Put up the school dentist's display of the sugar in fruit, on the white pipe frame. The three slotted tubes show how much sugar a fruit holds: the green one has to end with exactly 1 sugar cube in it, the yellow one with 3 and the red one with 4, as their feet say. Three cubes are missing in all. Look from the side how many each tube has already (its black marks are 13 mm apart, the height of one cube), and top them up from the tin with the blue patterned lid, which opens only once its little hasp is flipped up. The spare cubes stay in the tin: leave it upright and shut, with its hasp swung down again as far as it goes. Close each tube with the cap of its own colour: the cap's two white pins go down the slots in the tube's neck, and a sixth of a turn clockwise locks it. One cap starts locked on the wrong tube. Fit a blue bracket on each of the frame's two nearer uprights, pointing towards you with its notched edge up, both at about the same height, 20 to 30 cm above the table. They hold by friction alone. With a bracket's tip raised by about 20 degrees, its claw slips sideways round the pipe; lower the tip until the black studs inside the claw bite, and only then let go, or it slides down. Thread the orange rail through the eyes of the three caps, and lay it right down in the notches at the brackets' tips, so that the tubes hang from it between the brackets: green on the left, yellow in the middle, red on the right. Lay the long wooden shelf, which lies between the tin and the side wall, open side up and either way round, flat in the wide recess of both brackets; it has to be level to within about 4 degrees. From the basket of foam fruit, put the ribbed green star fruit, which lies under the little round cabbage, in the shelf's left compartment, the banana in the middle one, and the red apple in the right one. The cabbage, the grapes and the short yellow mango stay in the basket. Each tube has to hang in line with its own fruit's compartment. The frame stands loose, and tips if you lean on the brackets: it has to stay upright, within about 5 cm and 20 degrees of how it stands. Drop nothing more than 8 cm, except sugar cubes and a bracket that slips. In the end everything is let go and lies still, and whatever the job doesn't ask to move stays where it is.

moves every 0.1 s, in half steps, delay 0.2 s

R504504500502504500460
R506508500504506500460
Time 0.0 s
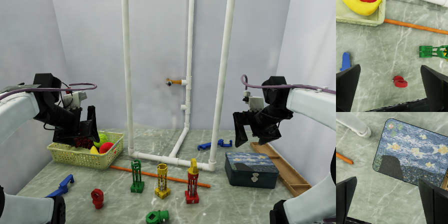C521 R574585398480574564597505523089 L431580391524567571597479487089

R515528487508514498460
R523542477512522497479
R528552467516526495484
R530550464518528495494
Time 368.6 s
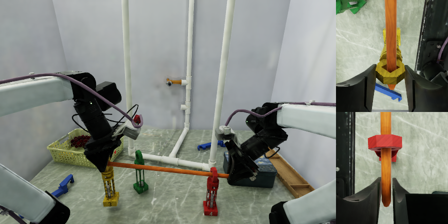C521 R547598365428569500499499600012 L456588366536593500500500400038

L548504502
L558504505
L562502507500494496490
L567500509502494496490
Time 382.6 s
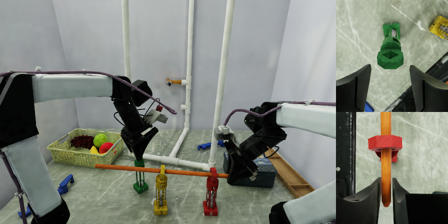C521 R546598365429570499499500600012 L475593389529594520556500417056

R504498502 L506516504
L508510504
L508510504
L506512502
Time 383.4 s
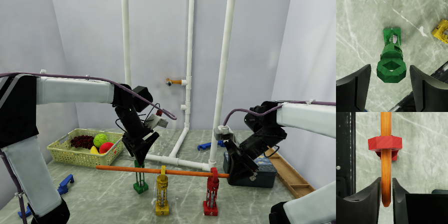C521 R547598365430572500499500600012 L476597390529593521558500418056

hold
hold
L502500498500502500460
L502500500500500500460
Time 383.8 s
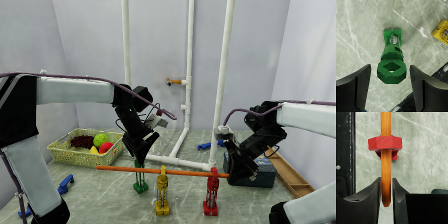C521 R547598365430572500499500600012 L476597390529593521558501418056

L500500500500500500460
L500500500500500500463
L500500500500500500463
L500500500500500500463
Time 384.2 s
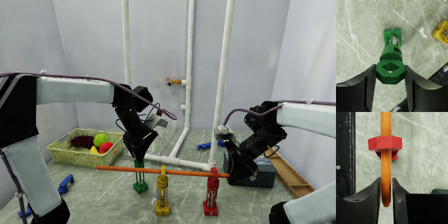C521 R547598365430572500499500600012 L476597390529593521558501419038

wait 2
L500500498
L498500498
L496494494498502502490
L494490490496502504490
L491466486496506504490
L489444485494510504490
L471428481496526500490
L455424482500540496490
L431446475498548496490
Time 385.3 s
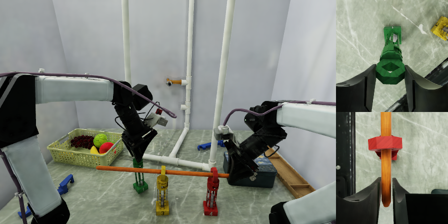C521 R547598365430572500499500600012 L475592389529594520556501417038

L414458470500550494490
L428468469500548494490
L428484463500550496490
L428500453494550498490
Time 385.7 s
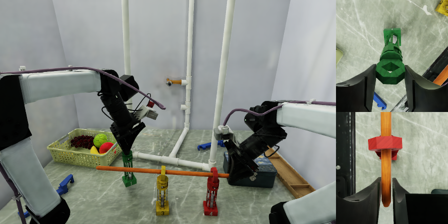C521 R547598365430572500499500600012 L464587389532593517544501410038

L430508451492548500490
L429504443492546500490
L435502435492548498490
L441500433492544498490
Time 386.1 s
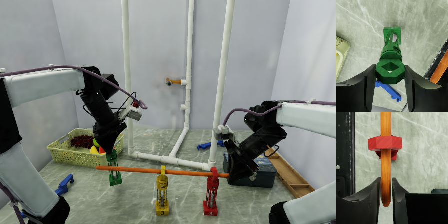C521 R547598365430572500499500600012 L450586386534593513527503404038

L446500423490542496490
L458500416490538494490
L468500417490532494490
L484506421490528493490
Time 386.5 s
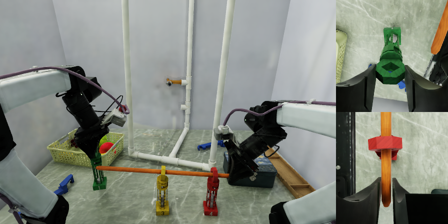C521 R547598365430572500499499600012 L439586379533594508513504401038

L498512428492524492490
L507514440490520491490
L516516457490512491490
L523514473490506491490
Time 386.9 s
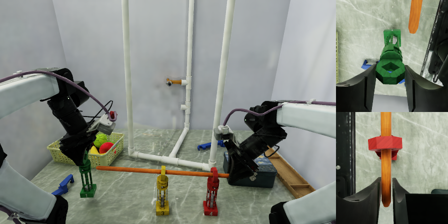C521 R547598365430572500499499600012 L436587371533594506503506400038

L525518481490502491490
L529512485492502490490
L531508488494500490490
L531504488494500490490
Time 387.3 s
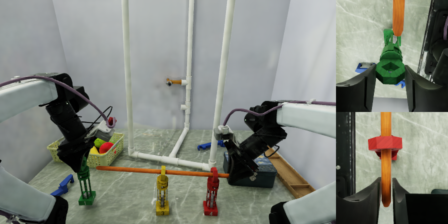C521 R547598365430572500499499600012 L437590368533594504501503400038

L529504487492502492490
L527502485492502492490
L521500485492502492490
L515500487492500492490
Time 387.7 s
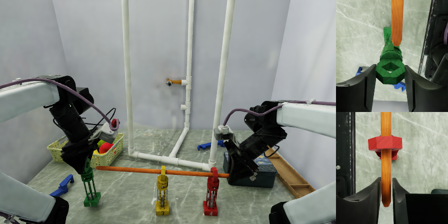C521 R547598365430572500499499600012 L439591368534594503500504400038

L511500487492500492490
L511500487492502492490
L511500487492502494490
L513500487492502494490
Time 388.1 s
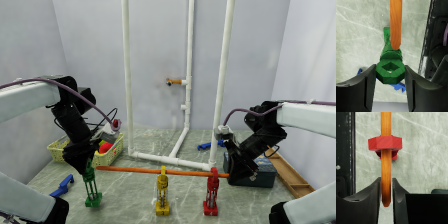C521 R547598365430572500499499600012 L440591368534594503500503400038

L511500487492500494490
L509500488492500494490
L506500490494500496490
L502502492
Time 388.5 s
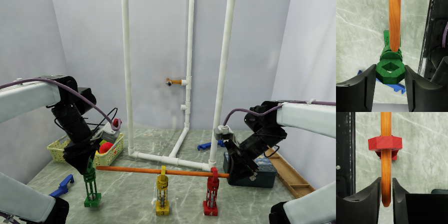C521 R547598365430572500499499600012 L441591367536593502500503400038

L500500496
hold
hold
hold
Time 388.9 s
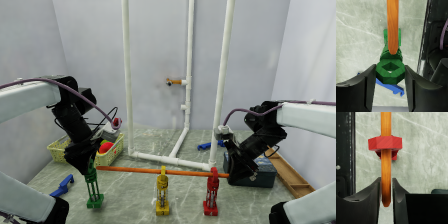C521 R547598365430572500499499600012 L442591367537593501500501400038

hold
hold
hold
hold
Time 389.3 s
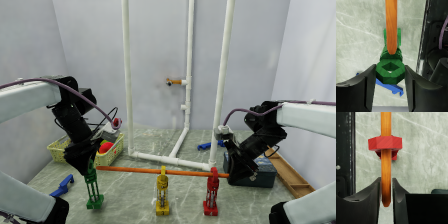C521 R547598365430572500499499600012 L442591367537593500500501400038

hold
hold
hold
hold
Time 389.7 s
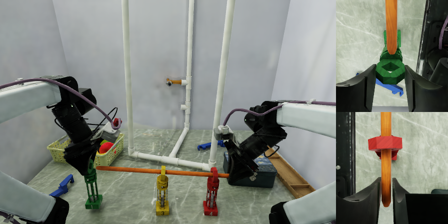C521 R547598365430572500499499600012 L442591367537593500500501400038

hold
hold
hold
hold
L504500500
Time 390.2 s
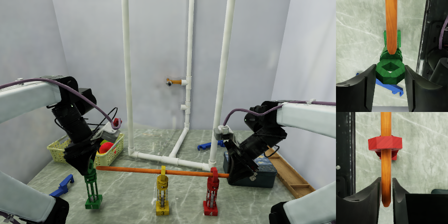C521 R547598365430572500499499600012 L442591367537593500500500400038

L508502500
L514502499
L516504497
L514504499
L514506503
L514506505
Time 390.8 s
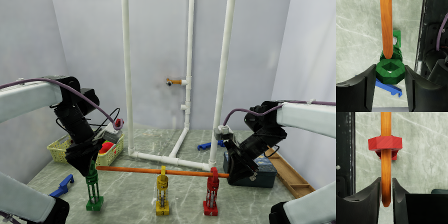C521 R547598365430572500499499600012 L444591365537593498499499400038

L514506505
L514506507
L514506509
L516506509
